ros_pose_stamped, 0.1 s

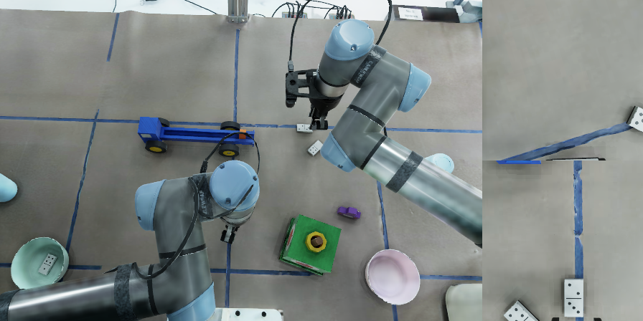R 594 -218 54, 0 -1 -100, 100 -2 0, 35. L 327 -17 38, 0 0 -100, 96 -28 0, 43. Camera 195 -22 807, 35 0 -94, 2 -100 1
right_pose: {position: {x: 0.5941, y: -0.2180, z: 0.0545}, orientation: {x: 0.714, y: 0.701, z: -0.006, w: 0.004}}
right_gripper: {position: 0.0346}
left_pose: {position: {x: 0.3274, y: -0.0168, z: 0.0378}, orientation: {x: 0.800, y: 0.600, z: -0.001, w: 0.002}}
left_gripper: {position: 0.0434}

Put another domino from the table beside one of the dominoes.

right_gripper: {position: 0.0338}
left_pose: {position: {x: 0.3276, y: -0.0176, z: 0.0353}, orientation: {x: 0.800, y: 0.600, z: -0.001, w: 0.001}}
left_gripper: {position: 0.0024}
